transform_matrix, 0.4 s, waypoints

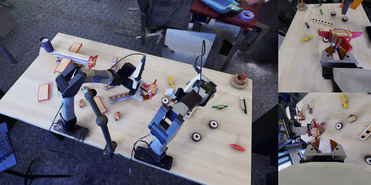R 274 -242 195, 26 67 -69, 10 -73 -68, 51. L 318 -113 94, 7 -81 -58, -100 -4 -7, 31. Camera -246 -248 1037, 51 17 -85, 32 -95 0
right matrix: 0.960 0.098 0.261 0.274 -0.108 -0.730 0.675 -0.242 0.257 -0.676 -0.691 0.195; gripper: 0.051
left matrix: -0.034 -0.997 0.072 0.318 -0.579 -0.039 -0.814 -0.113 0.814 -0.070 -0.576 0.094; gripper: 0.031

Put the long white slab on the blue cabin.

right matrix: 0.973 0.004 0.230 0.318 -0.153 -0.734 0.662 -0.276 0.172 -0.679 -0.714 0.181
left matrix: -0.127 -0.992 -0.010 0.275 -0.829 0.111 -0.549 -0.097 0.545 -0.061 -0.836 0.074; gripper: 0.000
